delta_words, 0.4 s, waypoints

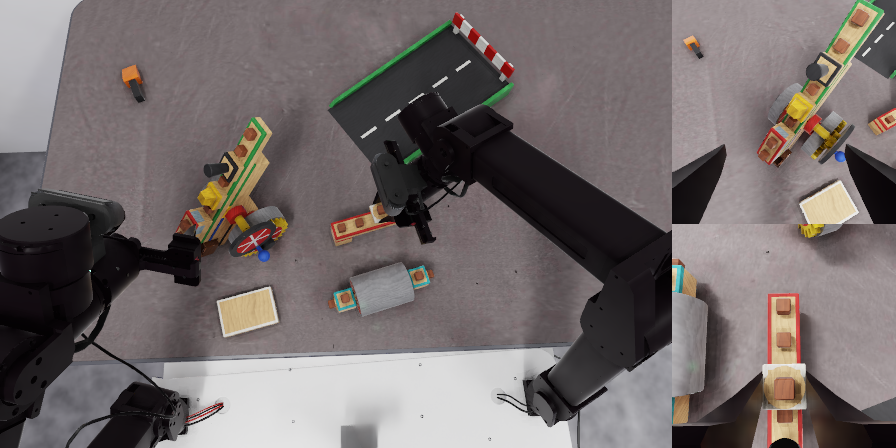R 77 679 234, -46 88 -14, -29 0 96, 31. L -221 505 154, 12 72 68, 98 0 -18, 91. Camera 765, 0 95 30, 100 0 0

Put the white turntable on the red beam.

R left 4 down 1 near 1 tipleft 2 close 31 L right 0 open 1
